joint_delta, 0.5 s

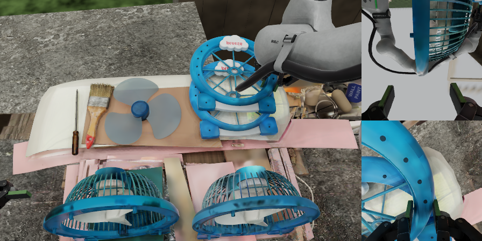R joints -6 39 5 -94 0 135 27, 694 -301 106, 3 5 -100, -46 -88 -6, 31. L joints 25 24 22 -131 -47 61 -12, 310 324 265, -6 -100 8, 100 -6 -2, 86. Camera 126 37 892, 51 -5 -86, -10 -99 0

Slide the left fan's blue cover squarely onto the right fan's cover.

R494398506321505591470469
